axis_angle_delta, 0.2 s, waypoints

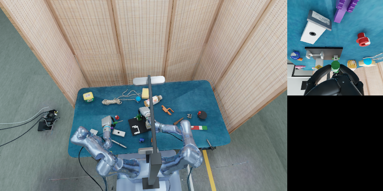R 463 45 65, -17 67 -73, 97 24 -1, 15, tips -28 101 106, -50 113 131, -52 87 95, -55 85 65, -70 83 53. L 392 265 104, 21 -67 -71, 96 29 1, 15, tips 19 102 110, 43 112 135, 38 76 82, 48 74 63, 62 70 51. Camera -181 36 1406, 54 -2 -84, -6 -100 -1

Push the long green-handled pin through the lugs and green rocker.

right position: 0.0 0.0 0.0; rotation: 0.70 -0.69 -0.17 0.1; gripper: 0.0; thumb: 0.0 0.0 0.0; index: 0.0 0.0 0.0
left position: 0.7 -1.8 -1.5; rotation: -0.46 -0.20 0.87 0.2; gripper: 0.0; thumb: 0.0 0.0 0.1; index: 0.0 0.0 0.0; little: 0.0 0.0 0.0
